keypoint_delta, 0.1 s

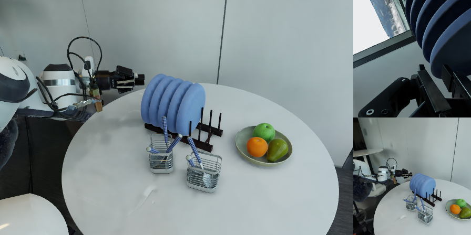R -134 481 879, 98 7 16, -13 92 38, 29. Camera 710, 0 60 80, 100 0 0

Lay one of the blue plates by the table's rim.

R531504507500496500498504503
